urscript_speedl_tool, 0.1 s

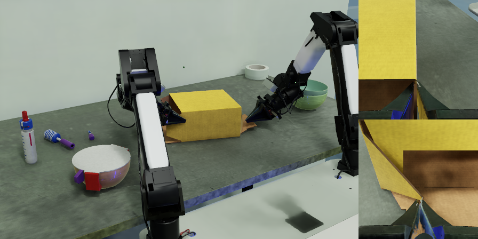R 236 556 1339, -85 50 -18, -20 1 98, 0. L 10 515 1235, 88 43 19, 22 -3 -97, 3. Camera 592, 0 38 92, 100 0 0

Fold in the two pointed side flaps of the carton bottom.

speedl(in_tool([-0.032, 0.141, -0.072, 0.04, 0.32, 0.05]), a=5) # right
rq_move(139) # right
speedl(in_tool([-0.002, 0.000, 0.015, -0.03, -0.02, -0.04]), a=5) # left
rq_move(255) # left
